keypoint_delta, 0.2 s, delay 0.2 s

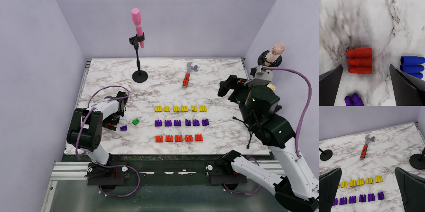R 291 544 420, 3 15 99, 98 18 -6, 87. L -276 923 428, -57 82 8, 10 -2 99, 73. Camera 947, 0 86 51, 100 0 0

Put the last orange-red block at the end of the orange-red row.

R500500500496499500505501500 L494505498491498489493492498
